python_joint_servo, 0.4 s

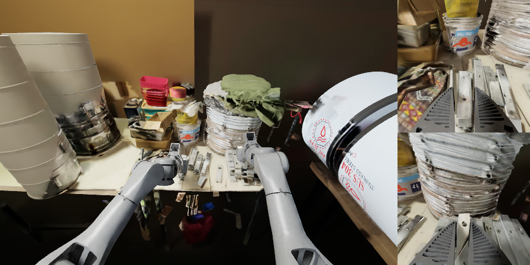R joints -36 7 -2 -101 -17 -58 6, 738 -204 125, 83 -4 -55, 3 -99 10, 28. L joints 35 16 23 -100 -42 51 34, 694 120 72, 78 -5 -62, -7 -100 0, 45. Base. Camera 52 27 670, 84 0 -54, 1 -100 1
right.servo_j([-0.633, 0.128, -0.036, -1.756, -0.299, -1.006, 0.100])
right.gripper.move(0.028)
left.servo_j([0.612, 0.276, 0.400, -1.743, -0.737, 0.894, 0.598])
left.gripper.move(0.045)
base.move(0.000, 0.000, 0.000)

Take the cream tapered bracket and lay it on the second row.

right.servo_j([-0.504, 0.253, 0.018, -1.676, -0.245, -1.184, -0.037])
right.gripper.move(0.000)
left.gripper.move(0.046)
